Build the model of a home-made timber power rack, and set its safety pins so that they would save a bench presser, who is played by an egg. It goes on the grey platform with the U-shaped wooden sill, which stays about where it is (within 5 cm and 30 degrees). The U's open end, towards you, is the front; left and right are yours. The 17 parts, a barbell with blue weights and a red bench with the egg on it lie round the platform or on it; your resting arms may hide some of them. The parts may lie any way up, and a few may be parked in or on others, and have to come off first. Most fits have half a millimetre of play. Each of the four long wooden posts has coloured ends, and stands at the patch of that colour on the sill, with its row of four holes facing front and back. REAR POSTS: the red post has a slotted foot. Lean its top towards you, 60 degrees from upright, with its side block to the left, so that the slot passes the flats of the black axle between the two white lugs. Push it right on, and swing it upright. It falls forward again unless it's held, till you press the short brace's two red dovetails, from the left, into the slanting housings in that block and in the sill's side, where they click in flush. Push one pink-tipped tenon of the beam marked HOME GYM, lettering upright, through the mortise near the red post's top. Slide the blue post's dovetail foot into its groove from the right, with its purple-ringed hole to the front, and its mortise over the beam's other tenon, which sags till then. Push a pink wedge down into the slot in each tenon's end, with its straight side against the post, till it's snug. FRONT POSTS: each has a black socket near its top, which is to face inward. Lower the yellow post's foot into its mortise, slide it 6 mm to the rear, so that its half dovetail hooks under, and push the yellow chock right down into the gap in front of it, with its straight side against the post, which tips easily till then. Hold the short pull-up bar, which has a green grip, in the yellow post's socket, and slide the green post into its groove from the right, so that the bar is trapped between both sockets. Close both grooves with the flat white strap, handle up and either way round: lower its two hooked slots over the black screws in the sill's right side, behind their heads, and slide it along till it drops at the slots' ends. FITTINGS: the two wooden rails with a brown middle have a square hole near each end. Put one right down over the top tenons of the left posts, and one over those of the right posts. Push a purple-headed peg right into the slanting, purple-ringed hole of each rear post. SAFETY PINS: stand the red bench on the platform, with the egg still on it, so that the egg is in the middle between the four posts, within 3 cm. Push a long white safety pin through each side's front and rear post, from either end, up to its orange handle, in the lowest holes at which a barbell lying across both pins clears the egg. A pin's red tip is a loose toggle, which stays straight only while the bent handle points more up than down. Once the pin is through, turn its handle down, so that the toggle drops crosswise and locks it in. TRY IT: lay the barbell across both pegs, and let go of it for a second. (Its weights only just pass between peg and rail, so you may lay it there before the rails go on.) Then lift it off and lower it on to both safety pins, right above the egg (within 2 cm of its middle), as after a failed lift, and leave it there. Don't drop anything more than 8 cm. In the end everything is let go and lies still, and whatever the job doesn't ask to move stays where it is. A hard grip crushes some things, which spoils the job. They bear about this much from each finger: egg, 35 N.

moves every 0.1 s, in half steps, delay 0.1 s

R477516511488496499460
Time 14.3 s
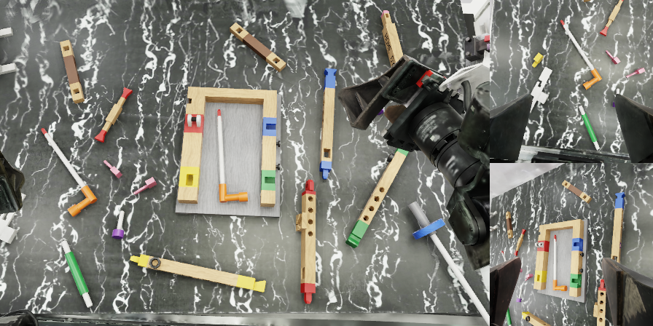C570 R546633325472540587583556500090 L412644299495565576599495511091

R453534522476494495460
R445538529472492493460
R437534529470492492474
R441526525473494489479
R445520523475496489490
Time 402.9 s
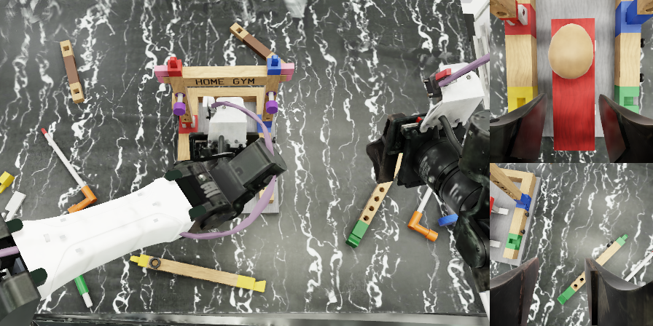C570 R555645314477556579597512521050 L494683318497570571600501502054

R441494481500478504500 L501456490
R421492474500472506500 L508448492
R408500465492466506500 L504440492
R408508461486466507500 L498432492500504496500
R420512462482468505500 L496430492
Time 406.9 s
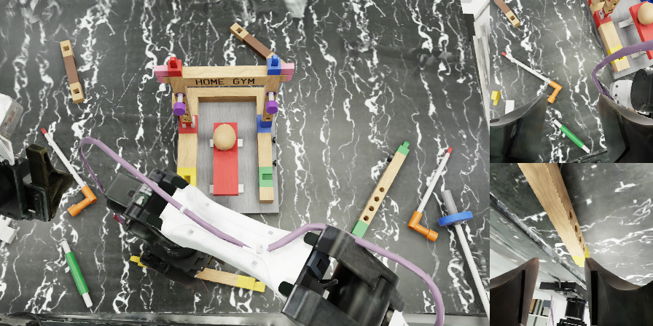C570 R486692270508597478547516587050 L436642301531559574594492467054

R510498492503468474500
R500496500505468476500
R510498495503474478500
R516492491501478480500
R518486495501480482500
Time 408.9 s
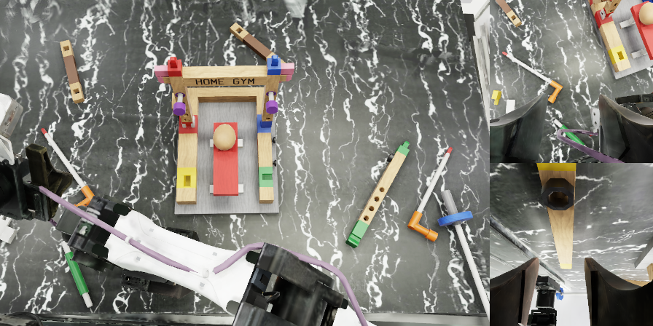C570 R482693272524597492523502597050 L436642301530559574594492468054

hold
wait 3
R500512500
R502524500
R504534500
R506538500
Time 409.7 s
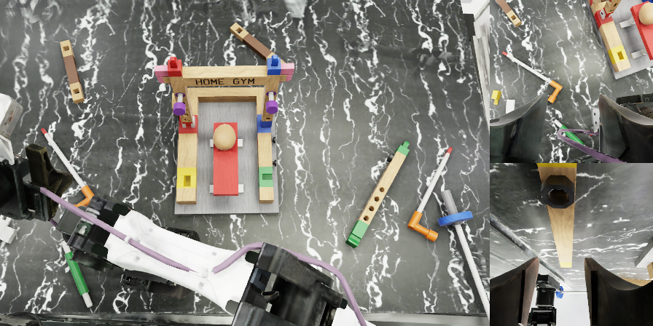C570 R483695271526596491523503597050 L436642301530559574594492468054

R502530502
R500526502
R500526502
R502524502
R502524502
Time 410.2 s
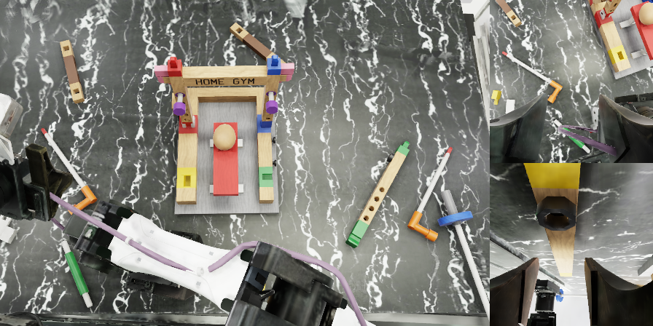C570 R483698271526596491524503597050 L436642301530559574594492468054

R500524502
R504524500
R504520500
R502514500
R502512502
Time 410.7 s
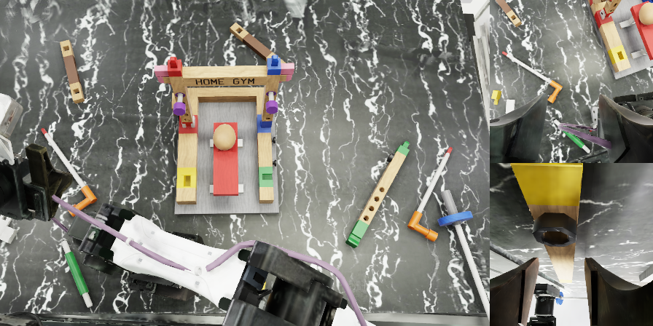C570 R483700271525596491523503597050 L436642301530559574594492468054

R502510502
R502510502
R502506500
hold
hold
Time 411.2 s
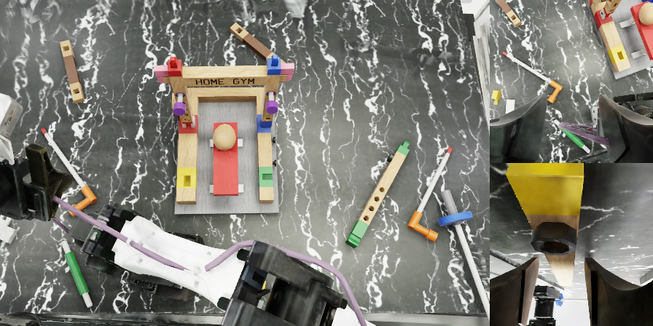C570 R483702271525596491523503597050 L436642301530559574594492468054

hold
R500498500500500500460
R500498500500500500460
R500498500500500500469
R500498498500500500490
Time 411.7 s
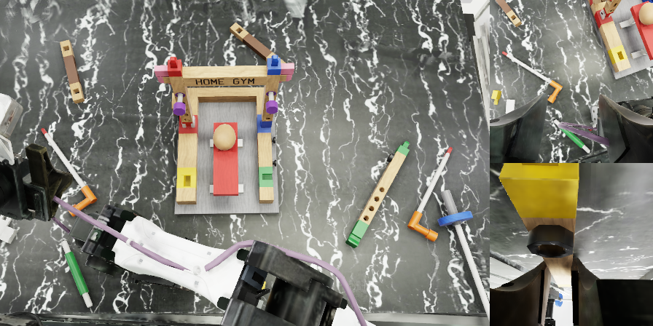C570 R483702271525597492523502597020 L436642301530559574594492468054

R500498498500500500490
R500498498500500500490
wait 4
R500478500 L483516517491498510476
R500458500 L466532534479496523476
R518448507498502498490 L448548549468496534483
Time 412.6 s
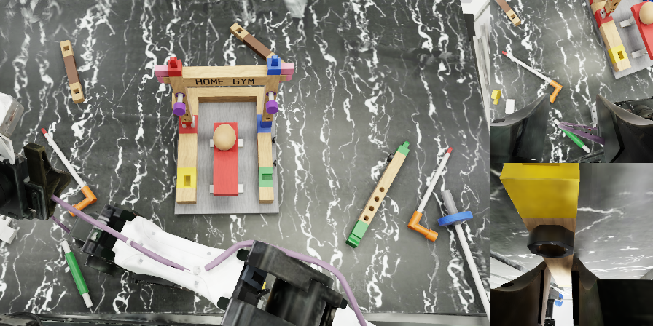C570 R484702271525596492523502597020 L435644302529564572595492469031

R535436516498504496490 L435546557466496540500
R553430527498506498490 L432538549470500540500
R572424538498510500490 L432532540472504537500
R574432536498510500490 L441514527482506531500
R572434534500512502490 L445514523481506527500
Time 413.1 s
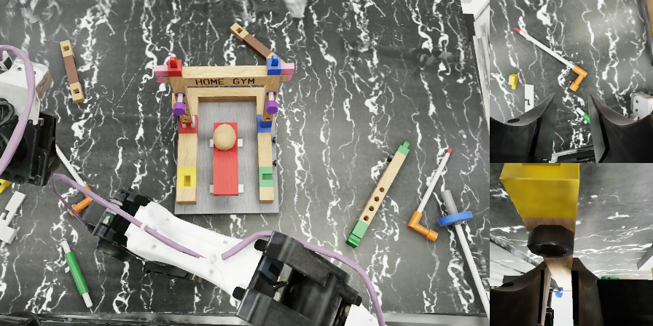C570 R493694276527596489528504596020 L426656312512584552596504471031

R570438533502512506490 L447518519479506525500
R576438534504512506490 L445522519475506523500
R554448529504508508490 L455514514483506519500
R548446536511512513490 L454514510481508519500
R550448534513514515490 L452516508479508519500
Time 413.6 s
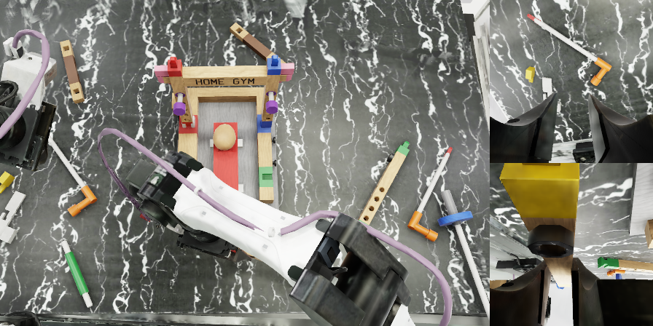C570 R505686282523596487537504593020 L418663315504592539594510468031

R562446535515518517490 L447520515475508519500
R564438547521522523490 L435536515467510520500
R563436553527526527490 L428544510461512522500
R544450542525520523490 L440530505469512518500
R542452540527520523490 L438532499465514516500
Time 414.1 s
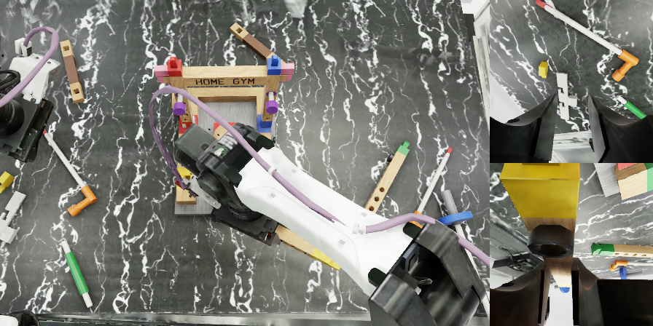C570 R519676287512599493550500586020 L409672319495598519592512463031

R542454540529522525490 L436534495461516516500
R532466532523518519490 L446522497469514512500
R534460538527522521490 L441534489463516512500
R530458541531522524490 L439538481458518510500
R522470533525520521490 L447524487466514508500
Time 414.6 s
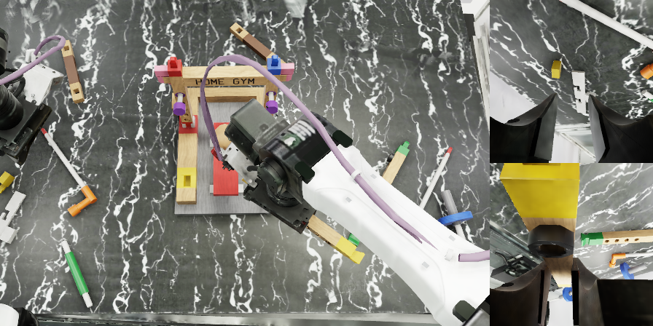C570 R527670291501600505560495580020 L401681320490600500589508455031

R524464535527522521490 L445538483466514506500
R516460537529522523490 L449544477466514504500
R518468533527522523490 L449544479466516504500
R526460537531528524490 L461528484474512503500
R526452543535530528490 L473506485484510503500
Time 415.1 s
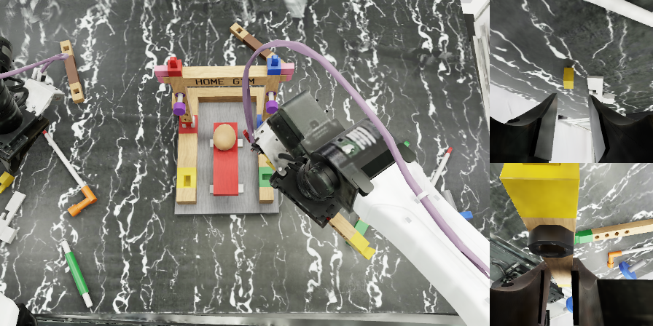C570 R534664295493598518570492571020 L393693319488598482586502449031

R526446547540534532490 L483484489492508502500
R527444549544534534490 L488478493496506500500
R525442549544534536490 L490478491496504500500
R523442551546532536490 L490478491
R521440553546532538490 L492480492
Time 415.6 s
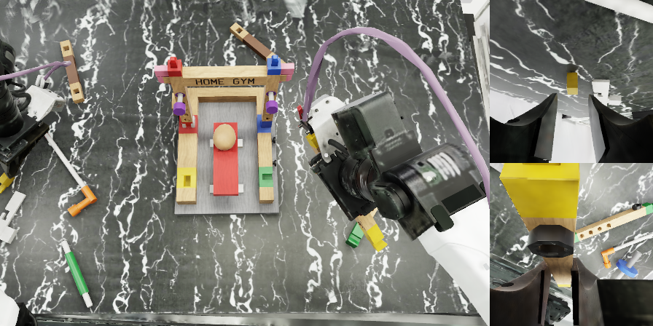C570 R543656299486591540584489553020 L392693318487597480585501447031

R519438555546530538490 L492482494
R517436555546530540490 L496486496
R515434557548528540490 L500490498
R513436557546526540490 L500494498
R509440556544522538490 L500496502
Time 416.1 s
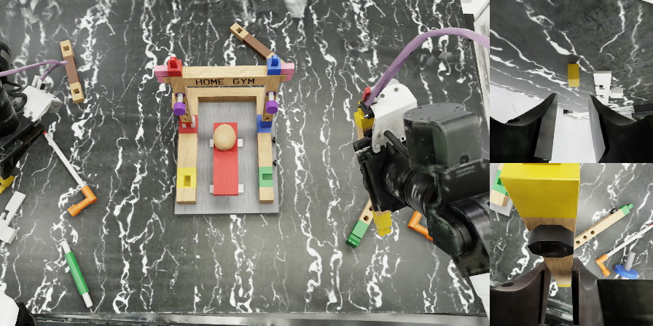C570 R552649304483576563595495532020 L390691317487597478584500446031

R505442554540518534490
R499456552534512530490
R495466550529508529490
R492472548525506527490
R492474546525504525490
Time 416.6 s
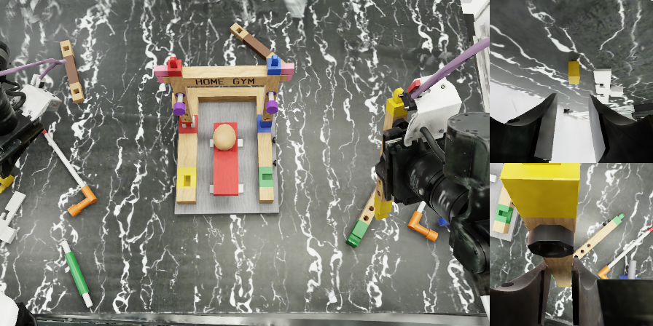C570 R555648307481568571597502523020 L390691317487597479584500446031

R492470544525504525490
R494468544525504523490
R494466540525502521490
R490462539523500517490
R488462533521498515490
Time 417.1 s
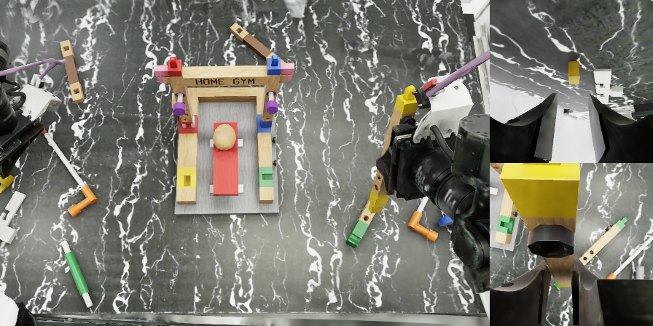C570 R556650310479564574598509520020 L390691317487597479584500446031

R486460531521498513490
R487462529519498511490
R489464527518500509490
R491468524516500507490
R495472520514500505490
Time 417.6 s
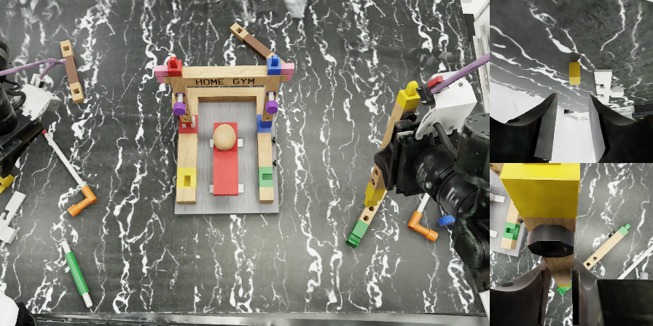C570 R555648312477560576597512521020 L390691318486597480584501446031

R497480514510500503490
R498486508506500502490
R500492504
hold
hold
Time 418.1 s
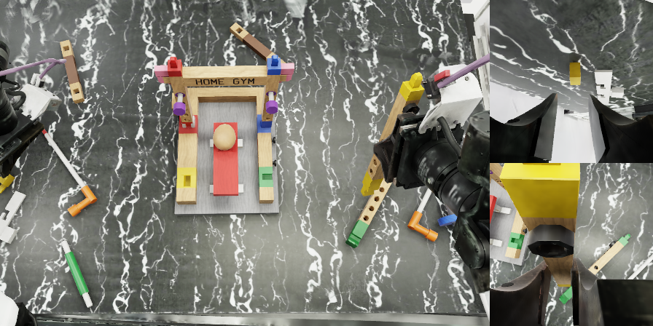C570 R554646314475556579597513521020 L390691318486597480584501446031

hold
L500512496
L498522496
L498530494
L498532494
L498528496
L498526498
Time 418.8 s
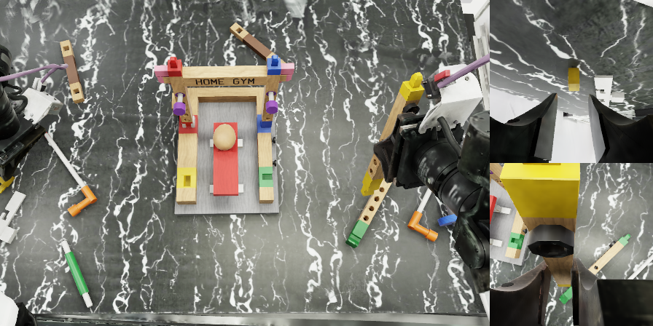C570 R554646314475556579597513521020 L390694317486597480585501447031

L498526500
L498526498
L498528496
L498532494
L498530494
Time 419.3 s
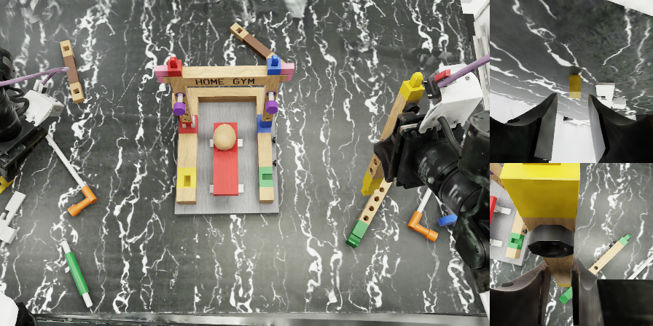C570 R554645314475556579597513521020 L390696317486597481585502447031

L498526494
L498520494
L498516494
L500514494
L500512494
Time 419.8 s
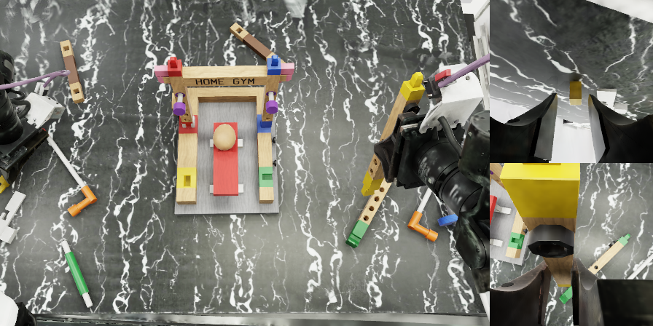C570 R554645314475557579597513521020 L390698317486597481585502447031

L500512494
L500512494
L500510496
L500504498
hold
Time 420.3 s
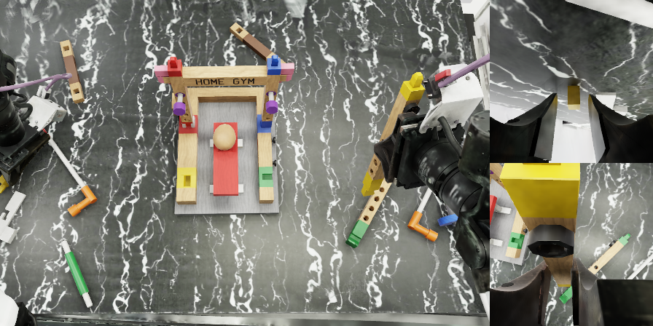C570 R554645314475557579597513521020 L390700316487597479585500447031

hold
L500498502500500502469
L500498500500500502469
L500498500500500500480
L500498500500500500488
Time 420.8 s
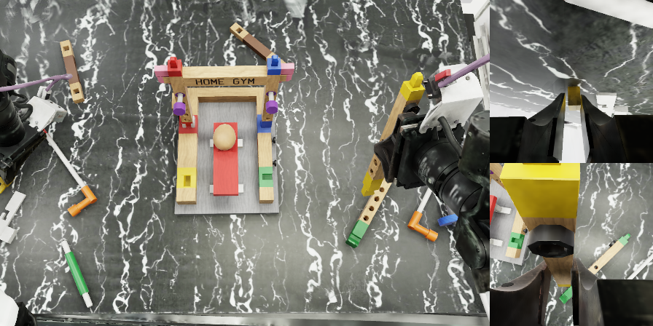C570 R554645314475557579597513521020 L390700316486597479584500446012

L500498500500500500488
L500498500500500500488
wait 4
L500478500
L500458500
L514440499504496500490
L526422503512492499490
R472508509502486502490 L552422499526486497490
R443516519504472506490 L576428500538480496490
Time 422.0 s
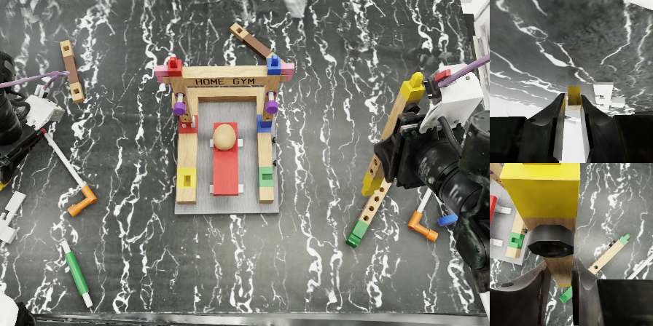C570 R554646314475557578597513522020 L392692315486597482586503449012

R441516521506470506490 L576448498534482494490
R423508520510462507490 L586468496536480492490
R417502516514458507490 L590484499540478490490
R422502510514460507490 L580490496536478490490
R418504506514456507490 L590482501544480490490
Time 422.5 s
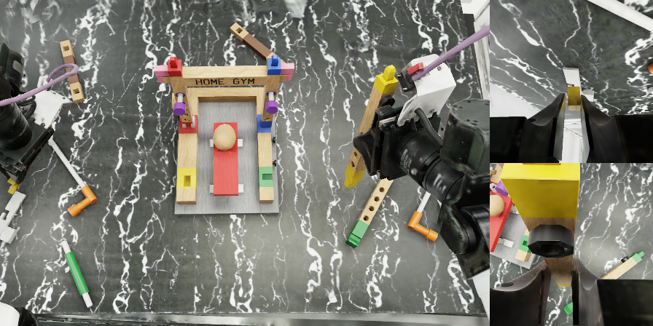C570 R544646318461553575591514538020 L404687310488599495589509455012

R416502502516454507490 L593480509549480487490
R424504498514458507490 L581486510544482490490
R416504494516454507490 L586486508547486488490
R413502490516452507490 L589486512553486485490
R425504490514460505490 L575490508545488488490
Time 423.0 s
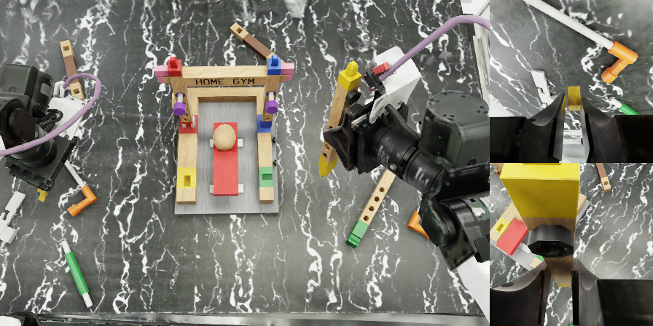C570 R532644319444545570581513557020 L418686307490598516591515462012

R419502484516456505490 L577484512549488487490
R415496480518452505490 L579482520555486487490
R401492477522444507490 L587486514559488487490
R393492473522440507490 L593480511563490485490
R392486469524440509490 L589470523569486480490
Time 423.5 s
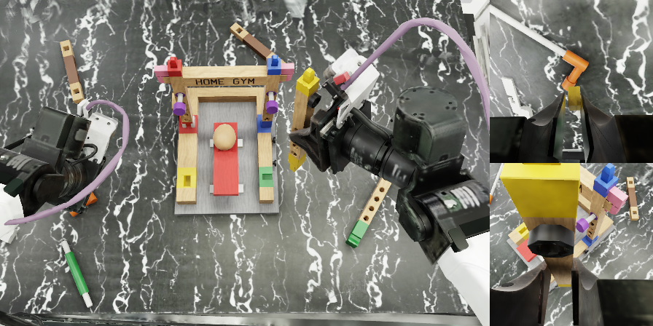C570 R517643318427538557564508577020 L433685303495592540591520465012

R392476467527440511490 L586466530569484478490
R390470468529440513490 L586462530569484476490
R388468468529438513490 L586458532569482474490
R417470476525454511490 L562462533555482477490
R421476476523454511490 L562456531555480473490
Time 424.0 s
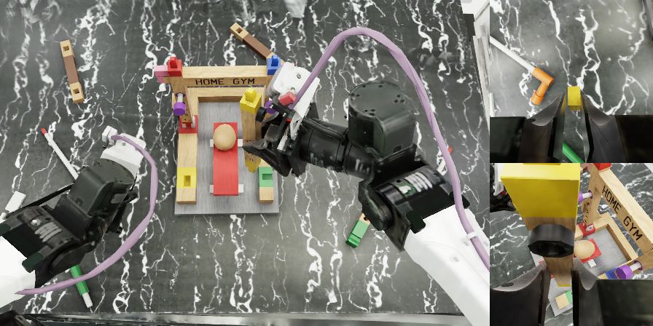C570 R499642314411530535537502593020 L448684302501575566593524471012

R421484474521454511490 L566450529557478471490
R409496477516452509490 L581448518560480467490
R403510475512450509490 L593444513562480463490
R415524478506456508490 L591448511562474459490
R427528484504462506490 L591454509562470457490
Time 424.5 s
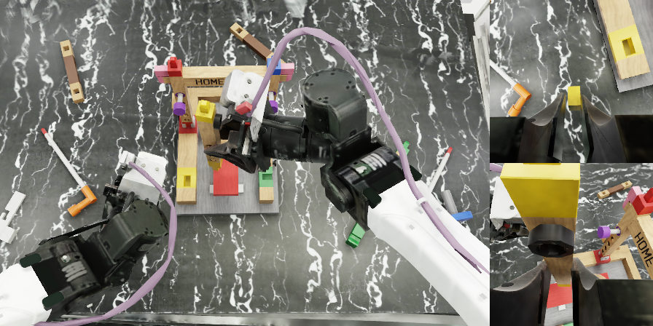C570 R485645313405526516516498599020 L461679301505555583596521481012

R443526487502470506490 L590468503558468455490
R455520486502476506490 L584476502554466453490
R467510484504480506490 L566476503546468456490
R473510485504482506490 L545466510536474460490
R473510485502482506490 L529454515526480463490
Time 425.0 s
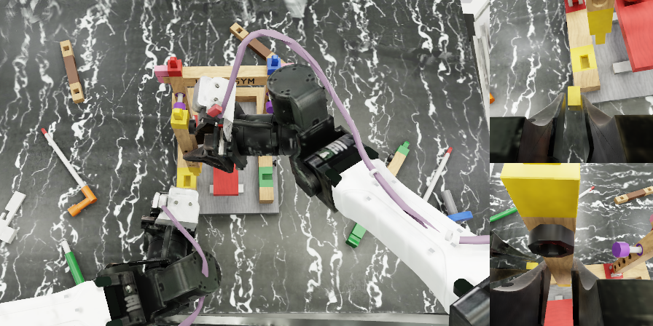C570 R478652314404527507507499600020 L474683299501534594599515494012

R473516487500484504490 L523450517520486467490
R475522485498484504490 L521458513515490473490
R477522485500486504490 L521462511513492477490
R481518485500486504490 L518464509511494479490
R483514483500488504490 L518468507509494482490
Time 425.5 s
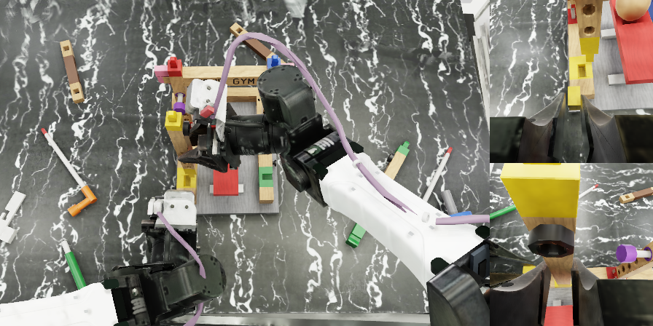C570 R476657315404527504504501600020 L475679300499529596600507499012

R485514481500488504490 L512478503507498488490
R485514481500488504490 L508488502504500492490
R487516481500488504490 L502496498
R487518479498488504490
R489514477498488504490 L496506498
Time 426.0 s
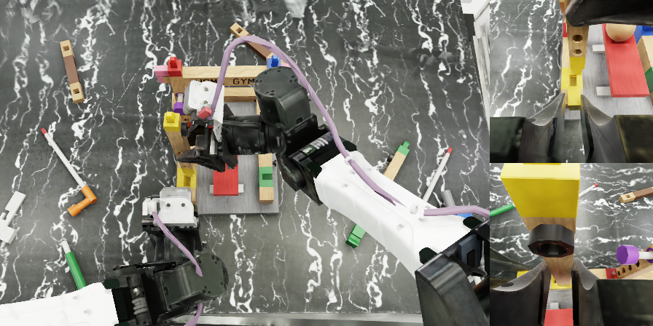C570 R475659316404527504504500600020 L477676301499525597600499501012

R491510474498488504490 L496508498
R493510472498488502490 L496508498498500506490
R493510472498488502490 L496508498498500506490
R493512472496488502490 L496508498498500506490
R495512474496490500490 L496508498
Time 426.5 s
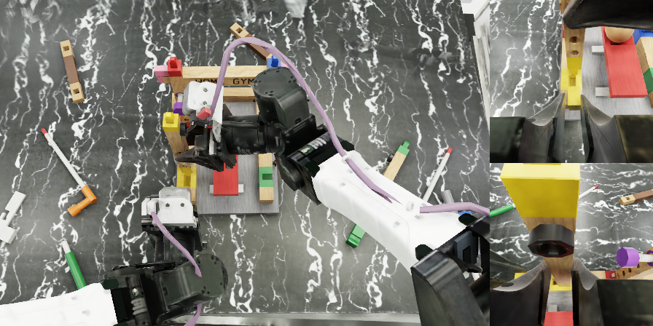C570 R474659315403525501501499600020 L477675301499525597600499501012

R499514482496494500490 L496508498498500506490
R501514488 L496508498
R504510496 L496508498
R502506500 L498506498
L498504500
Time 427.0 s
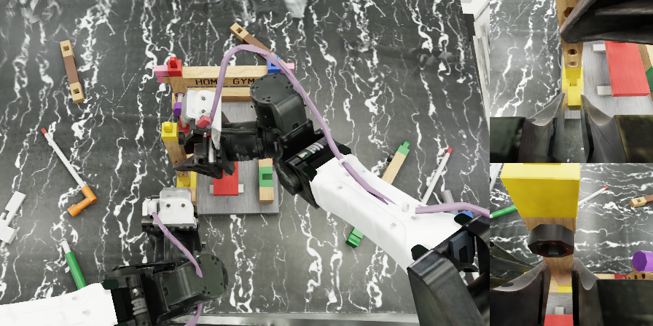C570 R474660312403525498498501600020 L477676301499526597600501501012

hold
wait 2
R500504502
R500510502498500498490
R500512502
R500514502496500496490
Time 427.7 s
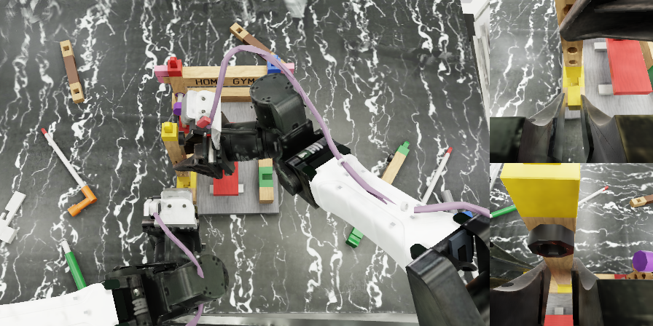C570 R474662313403526498498502600020 L477676301499526597600501501012

R500512502
R500508502
R500506502
R500506502
R500506502
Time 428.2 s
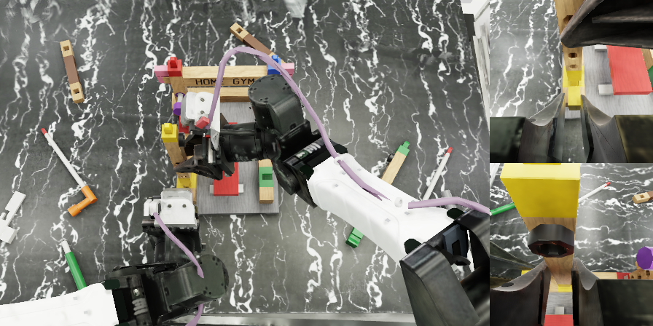C570 R474663313403526498498503600020 L477676301499526597600501501012

R500504500
R502504500
R502506498
R502510498
R504514498496502498490
R504514496
R504512498
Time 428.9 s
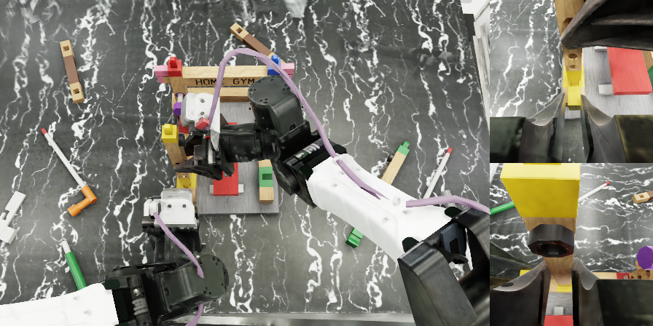C570 R474664313403526498498502600020 L477676301499526597600501501012

R502510498
R502508498494502496490
R502508498494502496490
R502508498
R502508498
R502508498
R502506498
R502506498
R502506498
R502506498
R502506498
R502506498
R502506498
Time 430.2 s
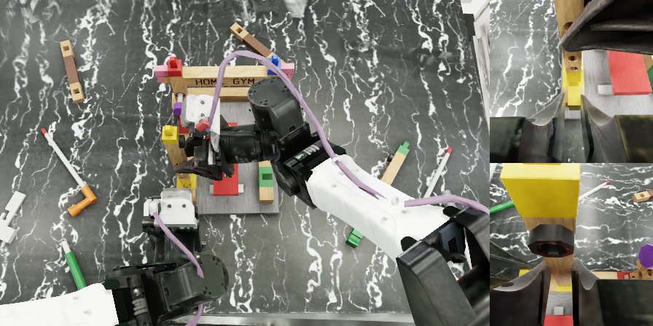C570 R473664313404526498499502600020 L477676301499526597600501501013

R502504498
R502504498
R502504498
R502504498
R502504498
R502510498498498500490
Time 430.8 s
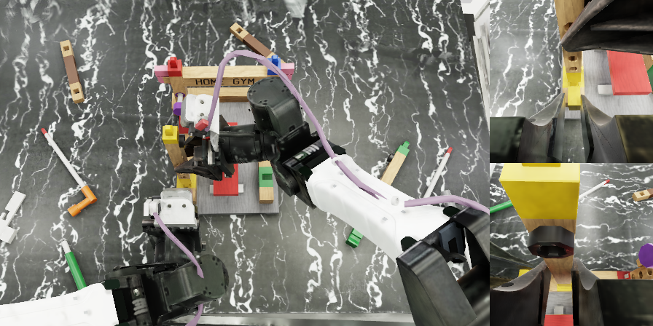C570 R474664313404527499499502600020 L477676301499526597600501501013

R500514500
R502518502
R502520504
R502512508
R500504508504496502490
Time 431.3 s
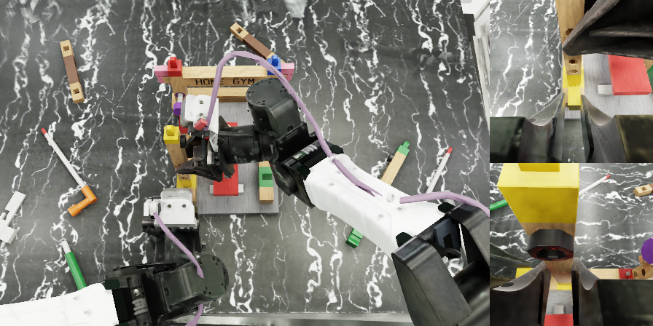C570 R474667313404528499500504600020 L477676301499526597600501501013

R500502508504496504490
R501502510504496504490
R500502508506496504490
R500502508506496504490
R500502508506496504490
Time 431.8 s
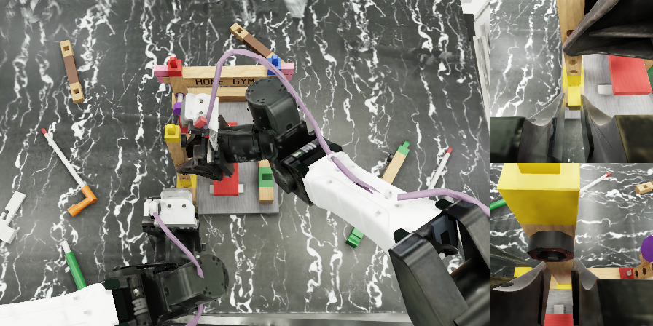C570 R474667314404528498500505600020 L477676301499526597600501501013

R500502508506496504490
R500502508506496504490
R498502508506498504490
R498502506508498502490
R498502506506500502490
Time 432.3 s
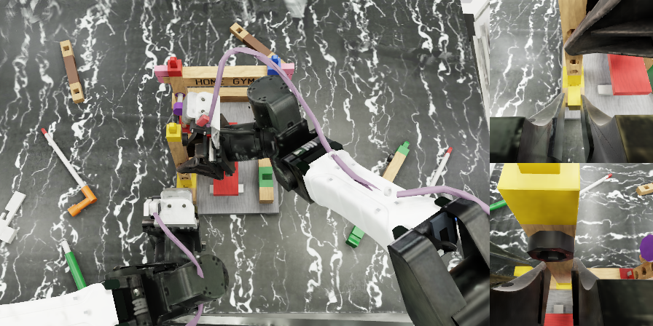C570 R474667314404527497498506600020 L477676301499526597600501501013

R498502506508500502490
R498502506506500502490
R498502506506502500490
R498502506506502500490
R498502506506502500490
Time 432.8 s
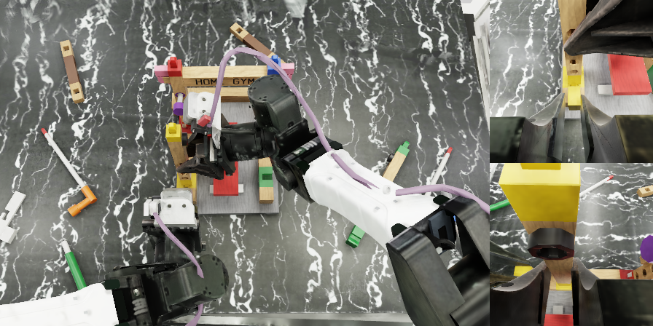C570 R474667314404526496497506600020 L477676301499526597600501501013

R500502508506504500490
R500502506506502500490 L499508510
R500502506506502500490 L497514522502500500490
R500502506 L496522530
R500502506 L496528530
R500502506 L505524524500504500490
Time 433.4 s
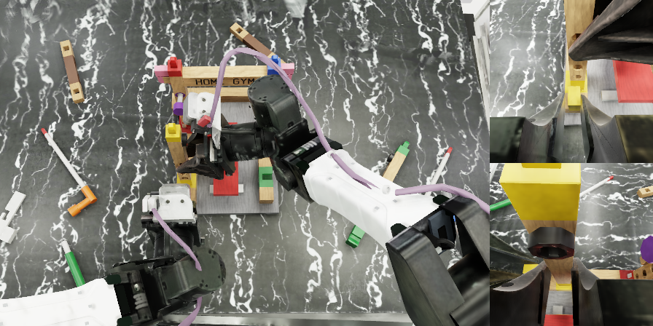C570 R474667314404526496497505600020 L475679305495524597600502504013

R500502506 L513516519500508498490
R500502506 L515512517500508498490
R500502506 L511510511498508498490
R500502506 L511508511498508498490
R500502506 L511508511496508500490
